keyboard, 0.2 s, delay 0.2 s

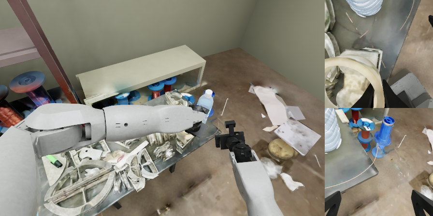R 346 726 442, 8 60 79, 98 -19 4, 89. L 164 664 423, 18 94 27, 81 1 -58, 11. Base. Camera 794, 1 76 65, 100 -2 0

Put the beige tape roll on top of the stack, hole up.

R> x1 L> a1 f1 w1 z25
